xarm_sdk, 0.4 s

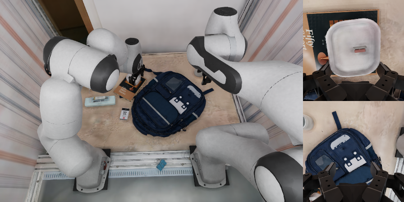R 319 -266 301, -2 -1 -100, -99 -10 2, 68. L 504 67 43, 0 0 -100, 81 -59 0, 85. Camera -163 -24 951, 48 1 -88, -3 -100 -2
right.set_servo_cartesian([318.8, -266.2, 300.8, 179.1, -0.7, -84.3])
right.set_gripper_position(678)
left.set_servo_cartesian([503.8, 66.8, 42.7, -179.9, -0.1, 54.1])
left.set_gripper_position(849)

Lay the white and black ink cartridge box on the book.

right.set_servo_cartesian([311.0, -203.7, 277.1, 180.1, -0.1, -73.1])
right.set_gripper_position(680)
left.set_servo_cartesian([492.3, 53.1, 83.2, -179.6, -0.3, 54.2])
left.set_gripper_position(850)
